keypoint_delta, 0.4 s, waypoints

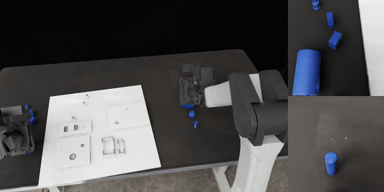R 174 680 617, -10 62 78, 99 1 12, 51. L -398 689 411, -12 71 69, 99 0 17, 30. Camera 707, 0 73 68, 100 1 0

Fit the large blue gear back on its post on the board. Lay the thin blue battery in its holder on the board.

R500500500539500505461500495 L500500500470499496529499506
